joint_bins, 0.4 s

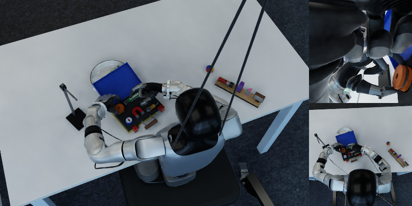R joints -36 -18 49 17 22 -2 22, 270 110 144, -59 80 15, 81 58 7, 43, tips -38 67 132, -37 124 131, -32 75 77, -47 78 73, -57 80 60. L joints -21 60 -38 22 7 -22 -23, 312 189 50, -21 -55 -81, 95 -32 -3, 39, tips 11 72 133, 10 124 131, 14 82 77, 29 84 75, 42 84 66. Camera -418 243 1305, 49 -14 -86, -28 -96 0

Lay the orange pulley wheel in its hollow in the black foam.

128 128 128 128 128 128 128 137 128 128 128 128 128 128 128 128 128 128 128 128 128 128 128 126 131 124 118 142 132 131 0 128 128 128 128 128 128 128 128 128 128 128 128 128 128 128
